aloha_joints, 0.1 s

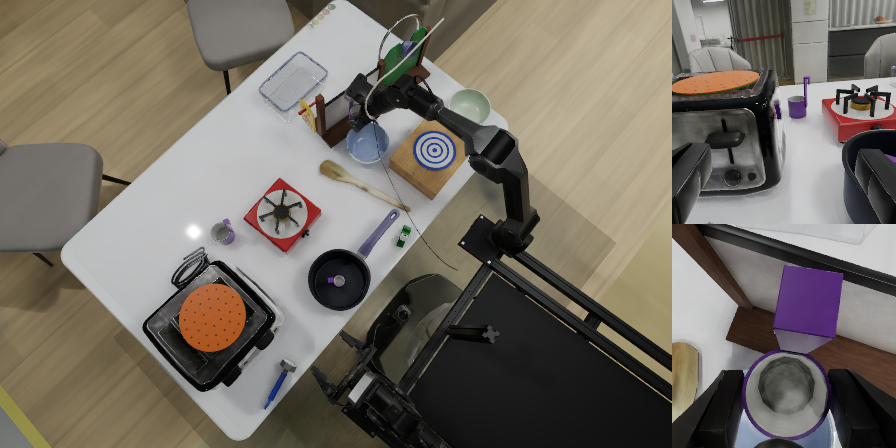R joints 0 122 -114 8 53 -7, 542 -263 139, 47 9 -88, 15 -99 -2, 45. L joints -2 3 0 -3 6 5, 186 284 177, 100 -2 -4, -2 -99 -12, 87. Camera 216 227 1154, 16 -19 -97, -77 -64 0
[-0.035, 0.054, 0.001, -0.046, 0.113, 0.087, 1.00, 0.007, 2.128, -1.986, 0.137, 0.924, -0.118, 0.52]

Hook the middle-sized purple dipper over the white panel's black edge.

[-0.035, 0.054, 0.001, -0.046, 0.113, 0.087, 1.00, -0.022, 2.147, -2.024, 0.077, 0.896, -0.036, 0.00]
